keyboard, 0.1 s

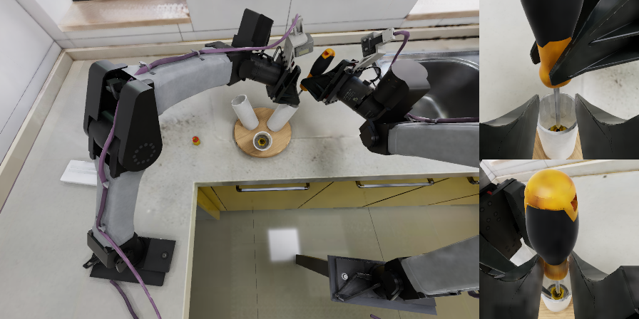R 166 384 397, -60 2 80, 71 46 53, 24. L 138 427 387, 90 43 0, 8 -17 -98, 37. Camera 555, -4 91 41, 100 5 0

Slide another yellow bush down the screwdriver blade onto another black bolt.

R> d2 r7 w1 x24 L> r1
